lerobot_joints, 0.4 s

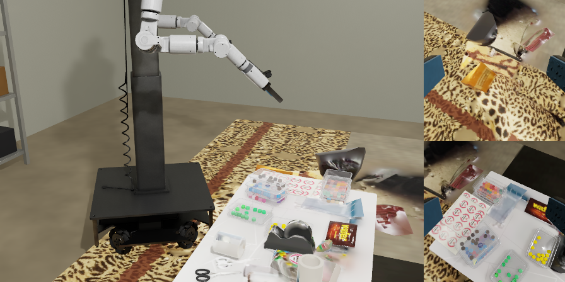R joints -100 76 100 -97 25 44 -13, 505 -416 496, 72 1 -70, 2 -100 0, 94. L joints -80 -91 105 -98 18 43 -22, 514 400 503, 73 -2 -68, 0 -100 3, 94. Torso joints 368. Base. Camera -39 -2175 968, 15 93 -34, 99 -16 0
{"right_j1.pos": -99.8, "right_j2.pos": 76.2, "right_j3.pos": 100.1, "right_j4.pos": -96.8, "right_j5.pos": 24.6, "right_j6.pos": 44.2, "right_j7.pos": -13.2, "right_grip.pos": 100, "left_j1.pos": -80.3, "left_j2.pos": -90.9, "left_j3.pos": 105.4, "left_j4.pos": -97.8, "left_j5.pos": 18.1, "left_j6.pos": 43.3, "left_j7.pos": -22.4, "left_grip.pos": 100, "t1.pos": 368.0, "forward.pos": 0.0, "left.pos": 0.0, "turn_left.pos": 0.0}

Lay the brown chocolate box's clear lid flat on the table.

{"right_j1.pos": -99.8, "right_j2.pos": 76.2, "right_j3.pos": 100.1, "right_j4.pos": -96.7, "right_j5.pos": 24.6, "right_j6.pos": 44.2, "right_j7.pos": -13.3, "right_grip.pos": 100, "left_j1.pos": -80.3, "left_j2.pos": -90.9, "left_j3.pos": 105.4, "left_j4.pos": -97.8, "left_j5.pos": 18.1, "left_j6.pos": 43.3, "left_j7.pos": -22.4, "left_grip.pos": 100, "t1.pos": 351.4, "forward.pos": 0.0, "left.pos": 0.0, "turn_left.pos": 0.0}
